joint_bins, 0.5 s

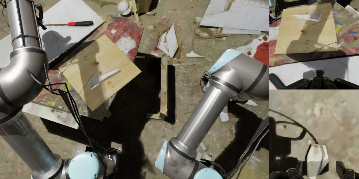R joints 63 -24 97 -163 -90 -1, 595 -386 48, 0 0 -100, 44 90 0, 71. L joints 113 -53 47 -65 -107 -19, 581 540 623, -18 -39 -90, -72 68 -15, 0. Camera 74 -3 1333, 32 10 -94, 12 -99 -7

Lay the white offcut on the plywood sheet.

128 128 128 128 128 128 205 128 128 128 128 128 128 0
